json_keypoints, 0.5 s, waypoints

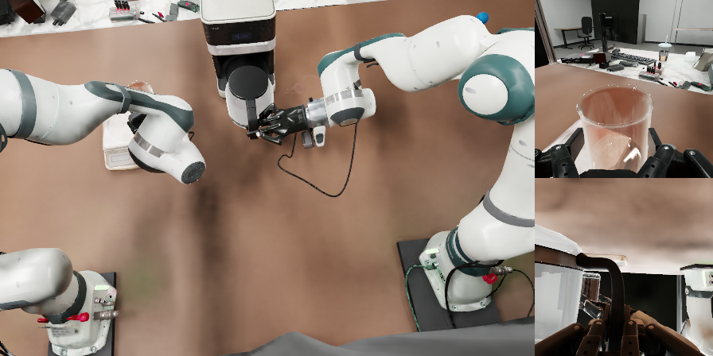R 404 7 146, -1 97 -24, -100 -3 -5, 18. L 512 314 163, 82 45 -35, 48 -88 0, 78. Camera -152 1 1131, 38 -2 -93, -11 -99 -2
{"right": {"points": [405.7, -109.3, 175.2, 423.1, 7.5, 146.8, 385.5, 6.6, 144.8]}, "left": {"points": [413.0, 259.9, 204.1, 535.4, 271.2, 162.5, 487.8, 357.5, 162.6]}}

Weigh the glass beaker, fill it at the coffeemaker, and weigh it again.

{"right": {"points": [492.8, -105.4, 164.8, 500.8, 11.2, 135.7, 480.7, 10.6, 134.7]}, "left": {"points": [425.9, 328.4, 196.1, 541.0, 364.5, 155.4, 488.5, 431.5, 155.2]}}
